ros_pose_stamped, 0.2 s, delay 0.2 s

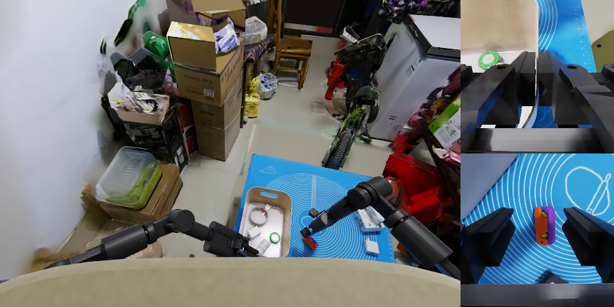R 444 -314 106, 12 8 -99, 53 -85 -1, 47. L 355 -84 113, -11 -76 -64, -97 22 -11, 3. Base. Camera 121 0 969, 64 0 -77, 0 -100 0
right_pose: {position: {x: 0.4441, y: -0.3140, z: 0.1059}, orientation: {x: -0.959, y: -0.274, z: -0.069, w: 0.024}}
right_gripper: {position: 0.0468}
left_pose: {position: {x: 0.3547, y: -0.0839, z: 0.1130}, orientation: {x: 0.545, y: -0.722, z: 0.301, w: 0.302}}
left_gripper: {position: 0.0025}
base: {forward: 0.0000, left: 0.0000, turn_left: 0.000}

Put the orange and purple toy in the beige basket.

right_pose: {position: {x: 0.4202, y: -0.3446, z: 0.0721}, orientation: {x: -0.952, y: -0.299, z: -0.061, w: 0.018}}
right_gripper: {position: 0.0476}
left_pose: {position: {x: 0.3550, y: -0.0839, z: 0.1130}, orientation: {x: 0.546, y: -0.721, z: 0.302, w: 0.302}}
left_gripper: {position: 0.0000}
base: {forward: 0.0000, left: 0.0000, turn_left: -0.001}
